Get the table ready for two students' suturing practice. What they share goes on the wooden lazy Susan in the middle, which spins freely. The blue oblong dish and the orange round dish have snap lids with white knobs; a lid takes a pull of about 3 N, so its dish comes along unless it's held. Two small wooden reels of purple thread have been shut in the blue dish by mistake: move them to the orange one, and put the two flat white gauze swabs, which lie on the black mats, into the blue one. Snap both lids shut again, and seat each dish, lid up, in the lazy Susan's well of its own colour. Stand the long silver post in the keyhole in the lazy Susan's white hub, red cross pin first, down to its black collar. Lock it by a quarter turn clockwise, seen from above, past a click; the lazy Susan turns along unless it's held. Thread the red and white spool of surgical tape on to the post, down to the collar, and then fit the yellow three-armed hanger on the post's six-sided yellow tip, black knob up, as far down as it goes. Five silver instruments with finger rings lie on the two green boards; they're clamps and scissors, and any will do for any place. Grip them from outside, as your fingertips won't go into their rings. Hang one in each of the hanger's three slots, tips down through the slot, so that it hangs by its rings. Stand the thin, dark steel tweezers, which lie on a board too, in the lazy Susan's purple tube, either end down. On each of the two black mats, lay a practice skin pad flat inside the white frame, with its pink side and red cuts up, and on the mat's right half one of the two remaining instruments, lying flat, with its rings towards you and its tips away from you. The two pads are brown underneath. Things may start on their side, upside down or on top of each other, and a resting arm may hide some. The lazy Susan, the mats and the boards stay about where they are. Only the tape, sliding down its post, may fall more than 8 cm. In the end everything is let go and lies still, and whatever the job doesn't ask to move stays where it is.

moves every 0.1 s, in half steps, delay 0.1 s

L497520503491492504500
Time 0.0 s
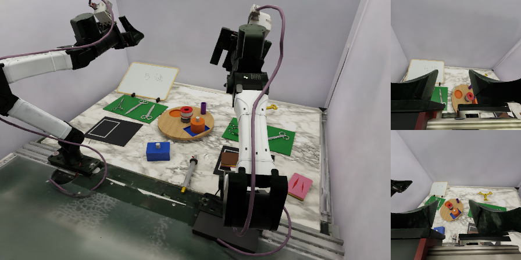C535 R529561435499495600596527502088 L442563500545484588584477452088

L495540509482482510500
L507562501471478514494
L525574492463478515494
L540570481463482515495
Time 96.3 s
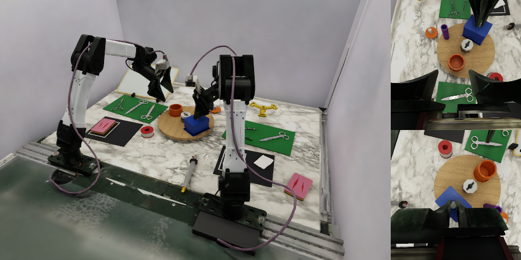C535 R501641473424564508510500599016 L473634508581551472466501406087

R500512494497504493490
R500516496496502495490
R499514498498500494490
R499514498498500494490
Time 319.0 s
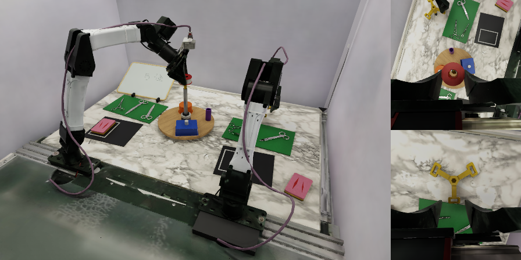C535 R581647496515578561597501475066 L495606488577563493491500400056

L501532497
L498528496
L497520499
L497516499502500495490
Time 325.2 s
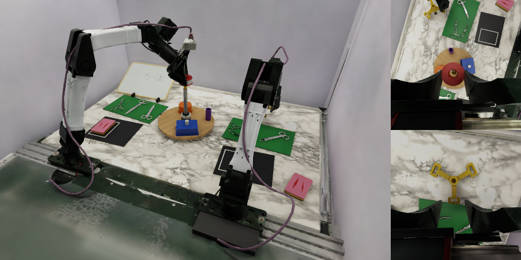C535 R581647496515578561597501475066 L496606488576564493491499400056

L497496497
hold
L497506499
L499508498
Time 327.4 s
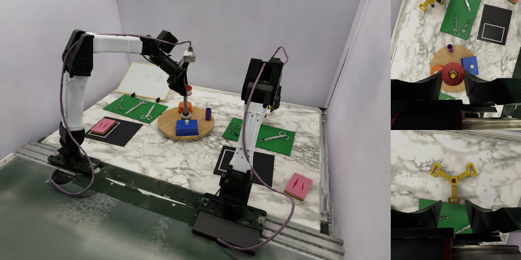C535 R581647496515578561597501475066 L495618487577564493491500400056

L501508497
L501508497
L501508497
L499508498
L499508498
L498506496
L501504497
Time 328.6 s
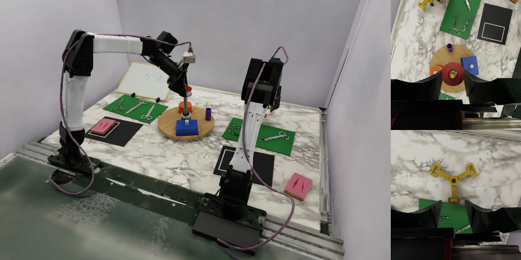C535 R581647496515578561597501475062 L495619487576564492491499400056

R496530500482500503476 L501502497498502501524
R497546508480500504500
R500566522478500505500 L495502498
R503592523476500506500 L490502496498502505500
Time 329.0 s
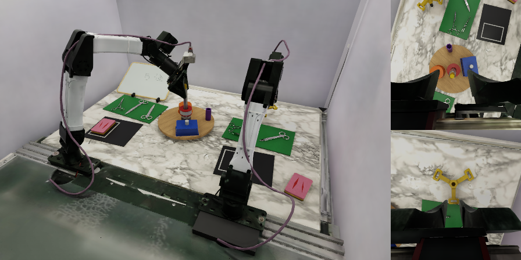C535 R583641499515577562597501475034 L495619487577564492490499400080

R499604513474500506500 L482490492496502506500
R496600506478500505500 L472476490496502506500
R493582499483500505500 L465458493495502504500
R493568499486500504500 L460440497
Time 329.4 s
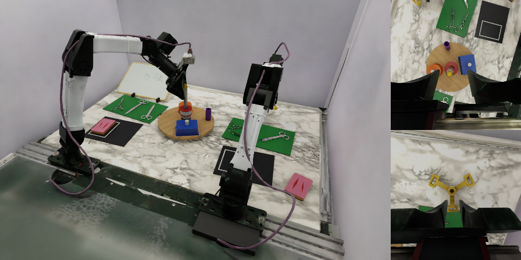C535 R585648503515580558597501474034 L493620485575566489490495401080

R493556499488500503500 L461422501
R492554497488500503500 L465414499
R491558493488500503500 L471416497506504498500
R490560491486500504500 L477424497506504498500
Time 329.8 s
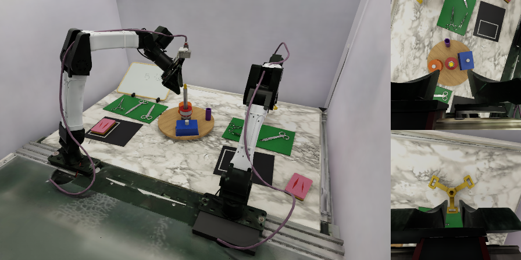C535 R585647504515580559597501474034 L489613487574566489491493401080

R490562491486500504500 L479438496506502498500
R490562491486500504500 L481448497
R490562491486500504500 L484454498
R492558490486500504500 L487456499506502498500
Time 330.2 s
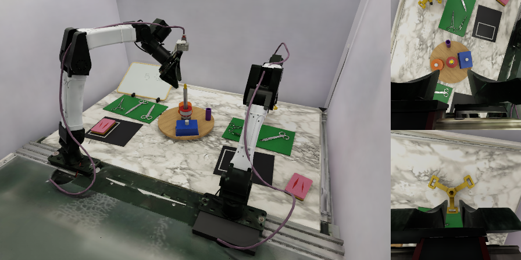C535 R585649504515580558597501474034 L487608487574566489491494401080

R491542493491500504500 L493456503507502495500
R492518497 L495462504507502495500
R494496502 L498462505507502495500
R499488503 L498466505507502495500
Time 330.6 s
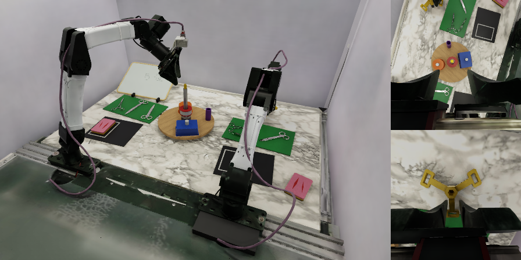C535 R584656503513584553597501474034 L487604487575565490491495401080

R501488502 L497472503506500498500
R501490502 L496480502
R501490502 L496484502
R501490502 L496482502
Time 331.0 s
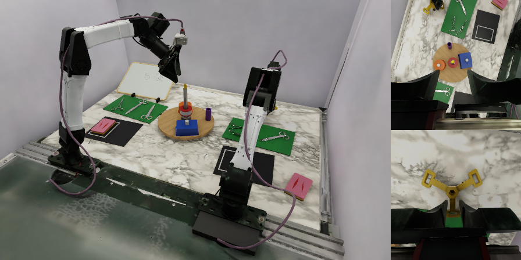C535 R584656503513584553597501474034 L487602488576565490490496401080

R503490501 L496486502
R503490501 L496486502
R503490501 L497488503
R501490502 L497492503
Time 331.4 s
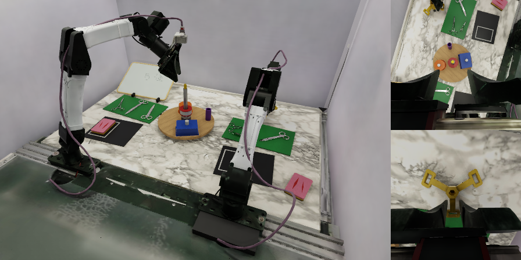C535 R584656503513584553597501474034 L487601488576564490490497401080

R501490502 L497498503
R501492502 L497504503
R501492502 L497504503
R501492502 L499502503
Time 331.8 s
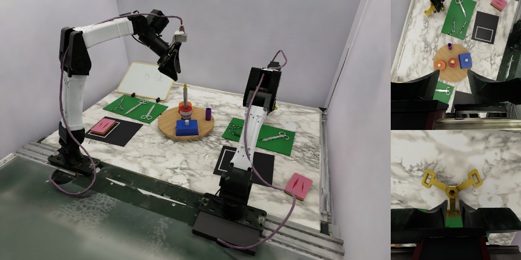C535 R584656503513584553597501474034 L487600488576564491490497401080

R501492502 L499502503
R500494500
hold
hold
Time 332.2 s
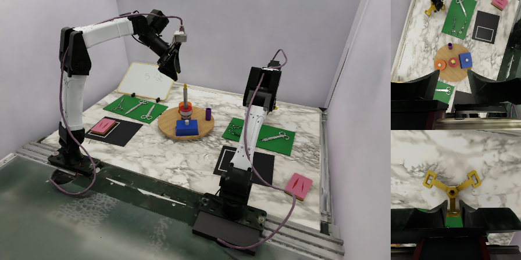C535 R584655503513583554597501474034 L487600488576565491490498401080

hold
hold
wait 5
R500502500500500500466
R500504500500500500466
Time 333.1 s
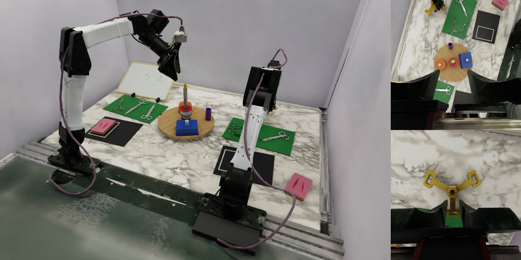C535 R584655503513583554597501474028 L487600488576565491490498400080

R500502500500500500478
R500502500500500500487
R500502500498500501487
R500502500498500501487
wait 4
R499488503502500499490
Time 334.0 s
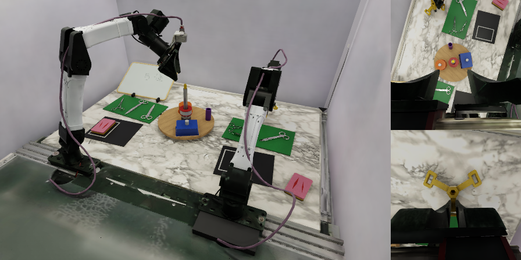C535 R584655503513583554597501474014 L487600488576565491490498400080

R499472507504498500490
R489450515514496498490
R479428522523494499490
R460412512530492498490
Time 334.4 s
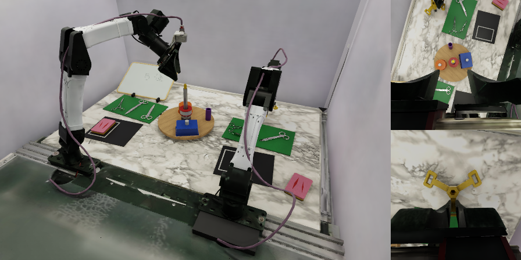C535 R584654503513583554597501474014 L487600488576565491490498400080

R440398506536488498490
R432396502536486498490
R425404503538486497490 L485498489493500503500
R426418498536486498490 L468496476485500506500
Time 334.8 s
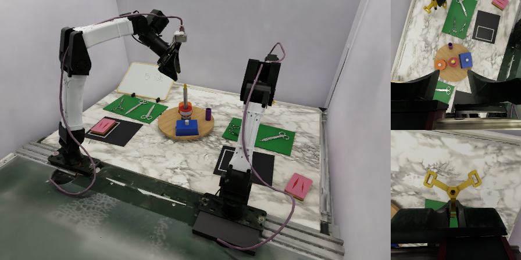C535 R576643500511578562598503478014 L487600488576565491490498400080

R422436485532486500490 L453494465479498511500
R435450490527488502490 L454490463478500509500
R435448490529488501490 L448472463477496507486
R433444491530488500490 L440454466477494503486
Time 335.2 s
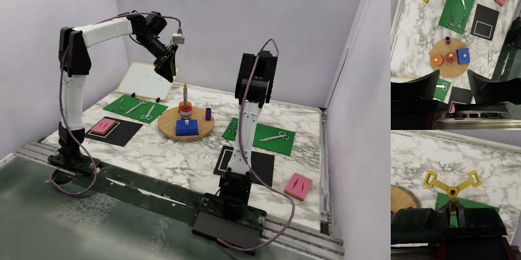C535 R566636495507571570599505484014 L482602487572569488493490401078

R422446478530488500490 L432438472477490501490
R432448487529490501490 L444436474480490500500
R431444490530488500490 L453440476478488500500
R432446487533488501490 L460450478477486501500
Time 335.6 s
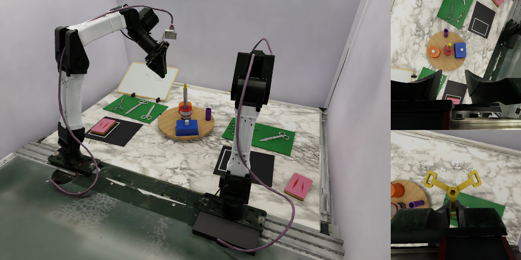C535 R556630490504565576599507489014 L473598487570570488500482402066

R423454476531488502490 L459456485473482503500
R431458481527490502490 L468466485475484502500
R431450485530490500490 L479478485471482503500
R432450483532492500490 L492490480466484506500
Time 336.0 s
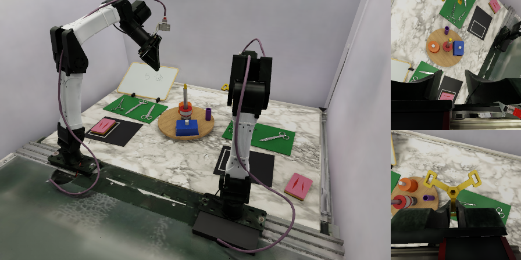C535 R546625485499558582600508495014 L467592488571570489509476403066

R425456471532492500490 L497496477461482505500
R442464481528494499490 L501500482467486505500
R446458486530496498490 L503506477466486506500
R448458485532498498490 L509506475466486506500
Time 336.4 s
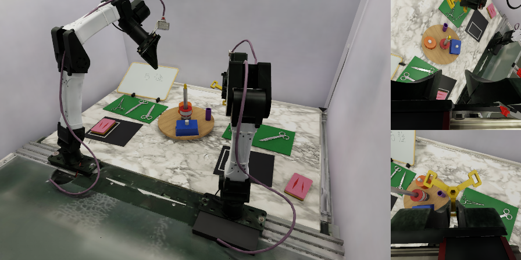C535 R534620480493549587600509503014 L466591486570571487518466408066

R435464473532496500490 L513506473464484506500
R444466480528496499490 L513504475467488505500
R446458484530496500490 L512504478467486505500
R447456483532498500490 L513504475466486506500
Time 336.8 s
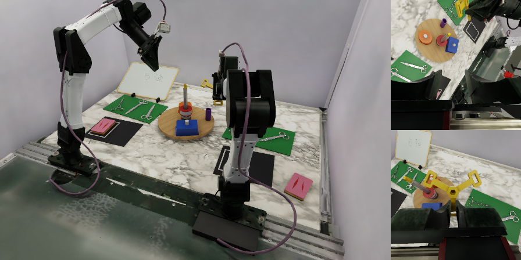C535 R524616475489540591599508508014 L466592485568572485526457414066

R436462472533498501490 L514504472464484506500
R445468477529498501490 L513504475467488505500
R448460480531498502490 L513506475466488508500
R449460482534500503490 L514508472466488508500
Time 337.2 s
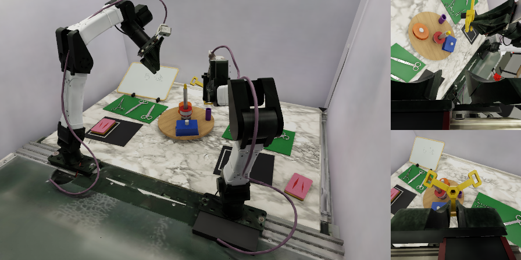C535 R514612470484530594599507514014 L466594484567572482535448422066

R436462472534498503490 L514512470463486509500
R445464477531498502490 L514510470466488508500
R447464477532498504490 L515512468464488506500
R449468476532498504490 L515516468460486508500
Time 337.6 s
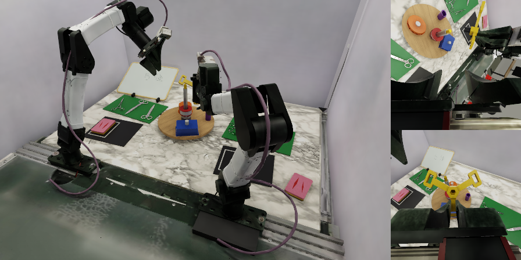C535 R503609465479520596598505521014 L467594484566572480542442430066

R436474466532496504490 L515520468457486511500
R443476472527494502490 L514520470461488510500
R448486474522496502490 L516520470461488510500
R451498475520496500490 L515518468459486511500
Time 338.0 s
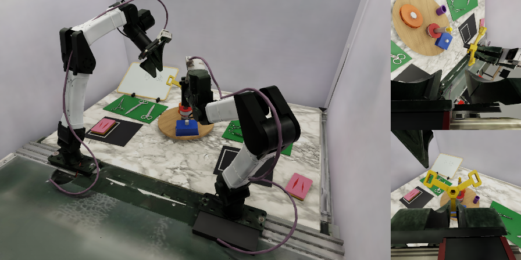C535 R492607460472511596596504527014 L468596483565572477549436441066

R439516467516492498490 L516518465457484511500
R452518474514494496490 L515518468463488509500
R465522484509496496490 L518520471458484509500
R476526488507498495490 L521520472454480508500
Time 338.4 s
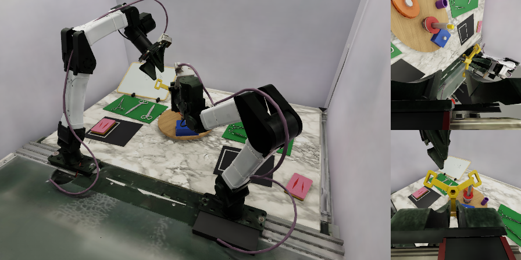C535 R482609454466506594594503534014 L468597481565572474556432454066

R484516492507498497490 L523518471450474510500
R489510494506500498490 L520514470446472512500
R500504500506502500490 L519510468446470512500
R503502501506504500490 L517506469446470510500
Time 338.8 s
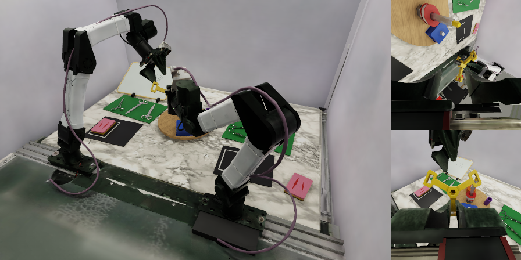C535 R479610453464506593593502536014 L469601479564570468565429475066

R501502502506502500490 L517508467444468510500
R501504502 L517502467444468510500
R501506502 L515496468446468510500
R501506502 L515488468447468509500
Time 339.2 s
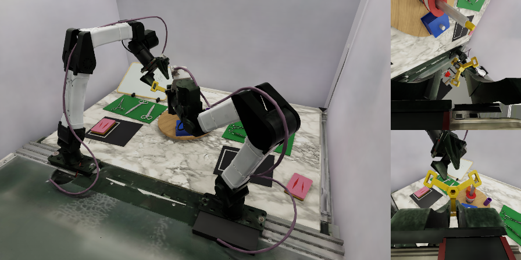C535 R479610453464505593593502536014 L471606476564567461573432503066

R503508501 L515486468447468509500
R502506499 L515486468447468509500
L514490466447468509500
L513492464449470508500
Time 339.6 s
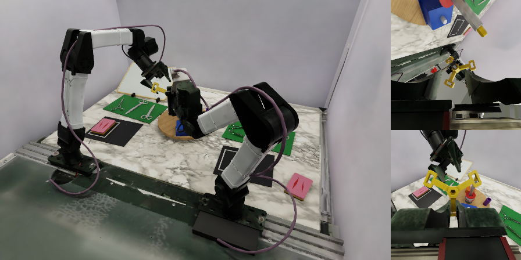C535 R480611453465504594594501535014 L472609473565562457575441529066

L511486469461478505500
L510484472468484502500
L508484473474490500500
L504490468473490503500
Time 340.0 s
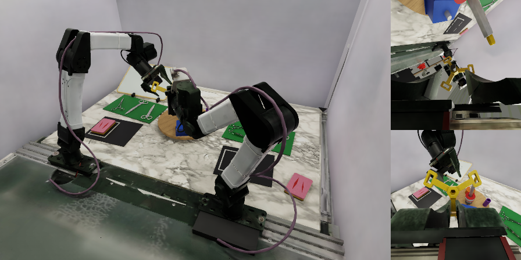C535 R480610453465502594594501535014 L472611471568558455573451547066

L505488470477494501500
L503486471481496501500
L503484471482498499500
L501486471485500500500
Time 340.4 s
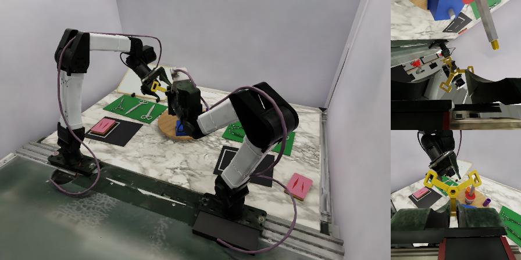C535 R480610453465502594594501535014 L472612470568557454572457554066

L501488476487500499500
L502486478489502500500
L502486478490502498500
L502486478490502498500
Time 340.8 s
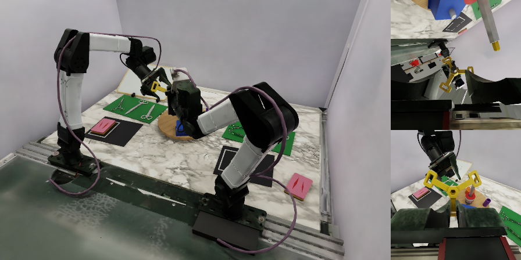C535 R480610453465502594594501535014 L472612469568557454572458555066

L502486478490502498500
L502486478490502498500
L502486478490502498500
L500486480491502499500
L500486485493502499500
L498490490
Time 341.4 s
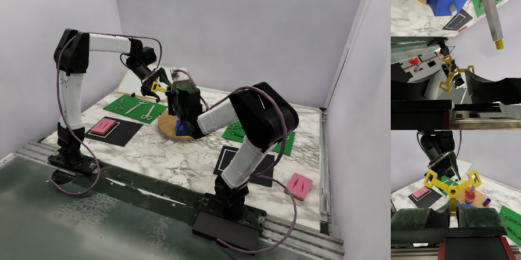C535 R480610453465503594594501535014 L473611468569555452572459556066

L498496494
hold
hold
hold
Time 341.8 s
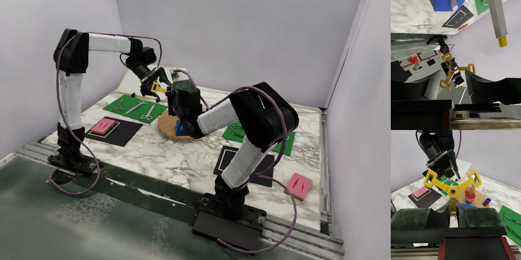C535 R480610453465503594594501535014 L472610467569553451572460557066

hold
hold
L504502500502500499477
L509502501502500499477
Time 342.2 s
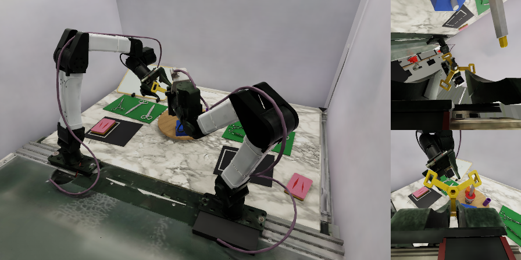C535 R480610453465503594594501535014 L472610466569553451572460557063

L516508498500500500483
L524514496
L521514498
L521516498501500497500
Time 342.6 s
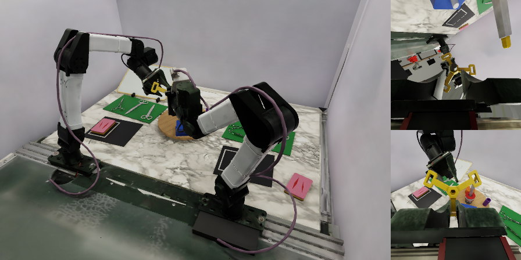C535 R480610453465503594594501535014 L474611465568553450573461556044

L517516499
L519516499501500497500
L517514495
L517510493
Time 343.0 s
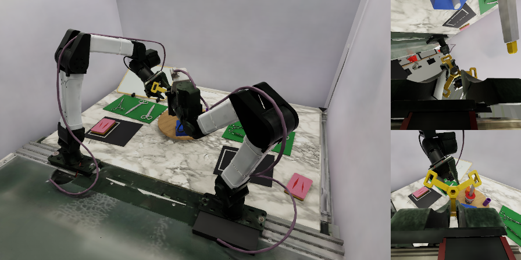C535 R480610453465503594594501535014 L476612463567553449573462556044

L511510495
L510506498503500497500
L509502501
L506500504
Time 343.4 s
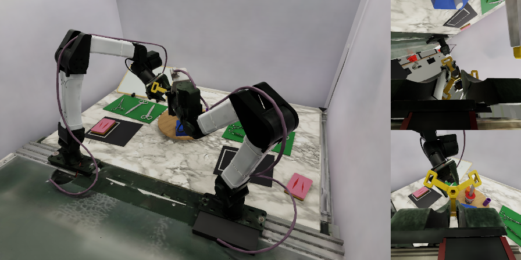C535 R480610453465503594594501535014 L477614462567553448574463557044

L505500507
L503500507
L503500507
L503500507
L503500507
L503500507
L502500506
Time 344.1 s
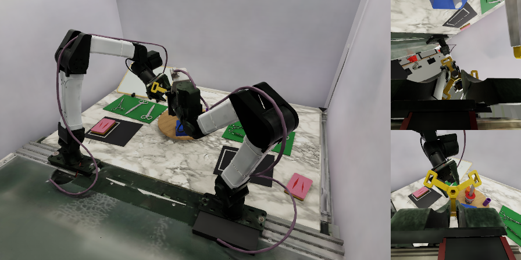C535 R480610453465503594594501535014 L477614462567553448573462556044

L502500506
L502500504
hold
hold
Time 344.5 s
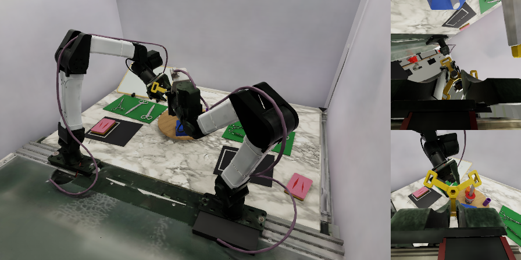C535 R480610453465503594594501535014 L478614462568553449573460556044

L499500503501500502460
L499500503501500502460
L499500503501500502470
L499500503501500502485
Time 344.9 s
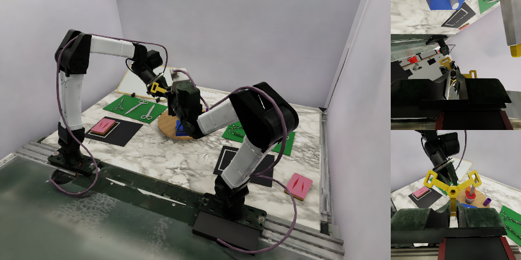C535 R480611453465503593593501535014 L478614462568553449573460556016

L498500501501500502485
L500500500501500502485
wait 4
R501498502500502500522
R501500502500502500522
R501500502500502500520
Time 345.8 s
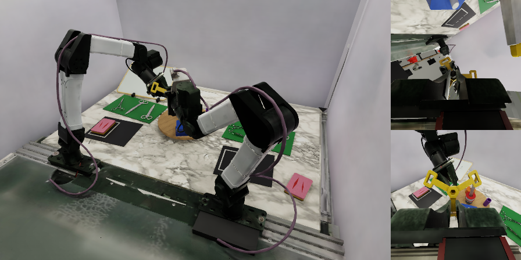C535 R480610453465503593594501535024 L478613462568553449573460556016

hold
hold
hold
hold
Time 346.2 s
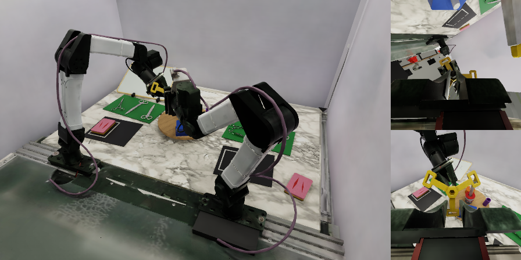C535 R480610453465503594594501535035 L478614462567553449573461556016

R506512489496502495500
R517524478491504493500
R520520464493504494500
R523516456494502496500
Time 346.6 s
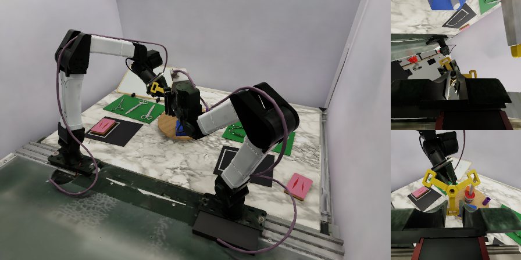C535 R480611452466504594594500534035 L478614462567553449573461556016

R519508457
R514508466
R512514478
R509520479496500495500
